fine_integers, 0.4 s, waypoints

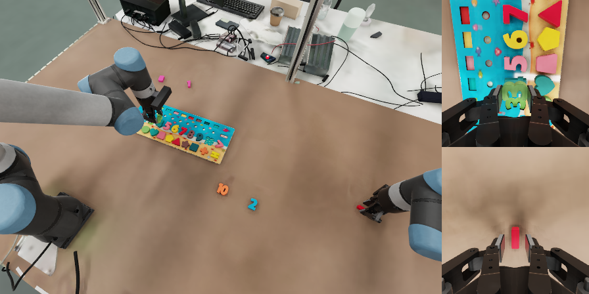R 494 -397 35, 0 0 -100, -98 19 0, 29. L 483 452 63, 1 0 -100, -100 -6 -1, 33. Camera 156 -2 760, 40 20 -89, 44 -90 0
49379,-39671,3470,19946,-24269,5,2930,48264,45220,6343,-22869,21459,-66,3265

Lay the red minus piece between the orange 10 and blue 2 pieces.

49302,-39750,2382,19912,-24276,-21,2920,49490,31960,6506,-22701,21645,63,0
